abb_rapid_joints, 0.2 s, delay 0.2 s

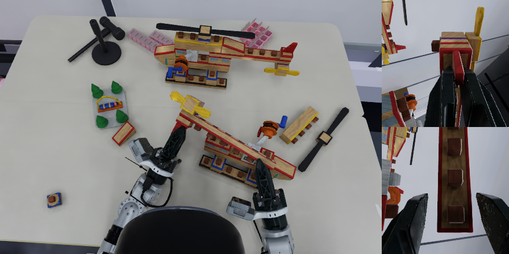R joints 19 -51 40 -38 -83 47 -30, 222 -146 180, 91 23 35, -41 27 87, 48. L joints -5 9 -17 -8 -96 13 -27, 298 18 169, 73 -47 50, -42 27 87, 6. Camera 63 -5 700, 42 1 -91, 1 -100 0
T_ROB_R: MoveAbsJ [18.8,-50.9,40.0,-38.1,-83.0,47.0,-30.1], vmax, fine, tool0;
T_ROB_R: g_MoveTo 48.1;
T_ROB_L: MoveAbsJ [-5.0,8.6,-17.0,-7.8,-95.5,13.4,-27.3], vmax, fine, tool0;
T_ROB_L: g_MoveTo 5.7;

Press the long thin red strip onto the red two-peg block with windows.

T_ROB_R: MoveAbsJ [16.8,-50.7,39.8,-38.3,-83.5,46.7,-27.7], vmax, fine, tool0;
T_ROB_R: g_MoveTo 49.1;
T_ROB_L: g_MoveTo 0.0;
